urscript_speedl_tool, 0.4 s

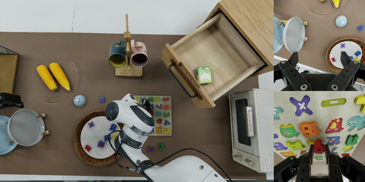R 73 827 1, 48 88 -2, 11 -4 99, 27. L -433 504 10, -1 100 -10, 94 4 34, 87. Camera 859, 0 99 15, 100 0 0

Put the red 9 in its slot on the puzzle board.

speedl(in_tool([-0.060, -0.033, 0.036, 0.11, 0.40, 0.02]), a=5) # right
rq_move(253) # right
speedl(in_tool([0.000, 0.000, 0.000, 0.00, 0.00, 0.00]), a=5) # left
rq_move(0) # left
